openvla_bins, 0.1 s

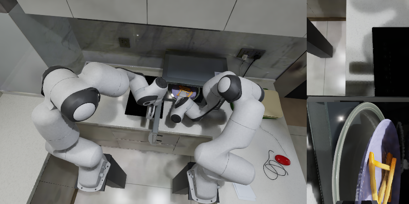R 217 -10 1309, 26 -41 87, 19 -86 -47, 4. L -26 37 1076, -24 47 85, 14 -85 51, 0. Camera 1225, 2 -52 -86

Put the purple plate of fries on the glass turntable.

128 122 132 128 128 128 1 128 128 128 128 128 128 0
